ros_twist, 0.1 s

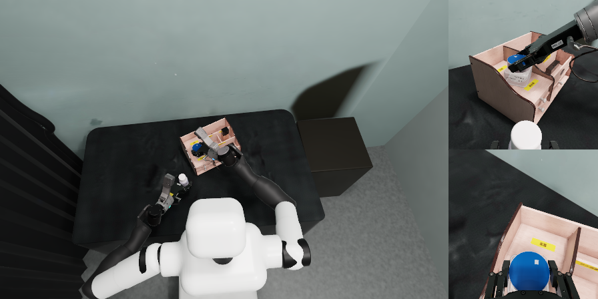R 568 117 143, 53 58 -61, 74 -67 0, 53. L 408 189 102, 80 -41 -43, -46 -89 -1, 72. Camera -105 -3 1369, 47 -1 -88, -4 -100 0

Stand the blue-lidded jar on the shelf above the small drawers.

right_twist: {linear: {x: 0.000, y: 0.003, z: 0.005}, angular: {x: 0.00, y: 0.00, z: 0.00}}
right_gripper: {position: 0.018}
left_twist: {linear: {x: 0.000, y: 0.000, z: 0.000}, angular: {x: 0.00, y: 0.00, z: 0.00}}
left_gripper: {position: 0.069}
